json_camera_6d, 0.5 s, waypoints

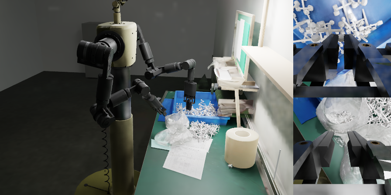R 105 102 1777, 47 53 71, 72 24 -65, 20. L 315 77 2017, 0 94 35, 66 27 -71, 7. Base. Camera 869, 0 -94 -34
{"right": {"position": [0.105, 0.102, 1.777], "rotation": [0.515, -0.813, 0.270, 0.718, 0.238, -0.655], "gripper": 0.020}, "left": {"position": [0.315, 0.077, 2.017], "rotation": [0.754, -0.227, 0.617, 0.657, 0.266, -0.705], "gripper": 0.007}, "base": [0.000, 0.000, 0.000]}

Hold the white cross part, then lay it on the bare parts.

{"right": {"position": [0.105, 0.102, 1.777], "rotation": [0.515, -0.813, 0.270, 0.718, 0.238, -0.655], "gripper": 0.020}, "left": {"position": [0.297, 0.059, 1.998], "rotation": [0.742, -0.223, 0.633, 0.671, 0.253, -0.697], "gripper": 0.001}, "base": [0.000, 0.000, 0.000]}
